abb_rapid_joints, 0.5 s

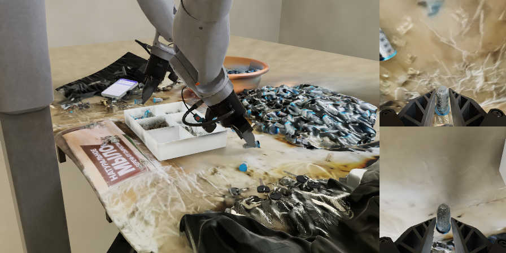R joints -12 -44 -37 -98 -51 17 49, 451 -249 27, 54 -19 -82, 33 95 0, 16. L joints -3 -99 96 -58 -150 56 -25, 376 192 28, -39 16 -91, -39 -92 0, 15. Camera -125 -849 396, 51 77 -37, 83 -55 0
T_ROB_R: MoveAbsJ [-12.2,-44.1,-36.6,-97.6,-50.5,16.7,49.2], vmax, fine, tool0;
T_ROB_R: g_MoveTo 16.0;
T_ROB_L: MoveAbsJ [-3.0,-98.7,95.6,-57.9,-150.4,55.9,-24.8], vmax, fine, tool0;
T_ROB_L: g_MoveTo 14.8;

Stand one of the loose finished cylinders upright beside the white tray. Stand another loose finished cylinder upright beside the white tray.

T_ROB_R: MoveAbsJ [-9.6,-50.0,-21.3,-80.1,-14.4,0.1,61.2], vmax, fine, tool0;
T_ROB_R: g_MoveTo 11.6;
T_ROB_L: MoveAbsJ [-18.8,-100.7,90.9,-76.9,-144.4,25.0,-21.7], vmax, fine, tool0;
T_ROB_L: g_MoveTo 9.8;
